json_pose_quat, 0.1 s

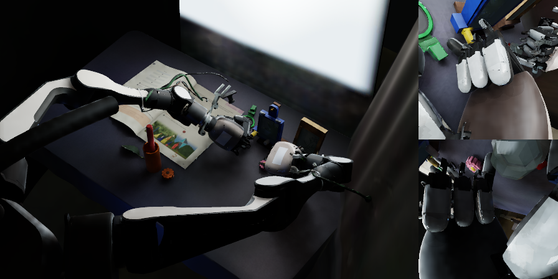R 506 -234 19, -16 -3 -99, -15 -99 6, 66, tips 19 115 76, 22 25 84, 9 71 10, 26 66 -2, 39 65 -17. L 590 -19 22, 52 7 -85, -13 -98 -16, 32, tips 37 -93 77, 35 -30 81, 25 -66 19, 40 -65 2, 52 -63 -12. Camera -208 -462 1119, 51 36 -79, 58 -82 0
{"right": {"position": [0.506, -0.234, 0.019], "rotation": [0.023, 0.994, -0.079, -0.076], "gripper": 0.066, "thumb": [0.019, 0.115, 0.076], "index": [0.022, 0.025, 0.084], "middle": [0.009, 0.071, 0.010], "ring": [0.026, 0.066, -0.002], "little": [0.039, 0.065, -0.017]}, "left": {"position": [0.590, -0.019, 0.022], "rotation": [0.060, -0.958, 0.086, -0.266], "gripper": 0.032, "thumb": [0.037, -0.093, 0.077], "index": [0.035, -0.030, 0.081], "middle": [0.025, -0.066, 0.019], "ring": [0.040, -0.065, 0.002], "little": [0.052, -0.063, -0.012]}}

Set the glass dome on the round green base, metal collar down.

{"right": {"position": [0.505, -0.234, 0.016], "rotation": [0.030, 0.994, -0.079, -0.076], "gripper": 0.072, "thumb": [0.019, 0.114, 0.076]}, "left": {"position": [0.589, -0.018, 0.019], "rotation": [0.061, -0.959, 0.087, -0.264], "gripper": 0.029}}
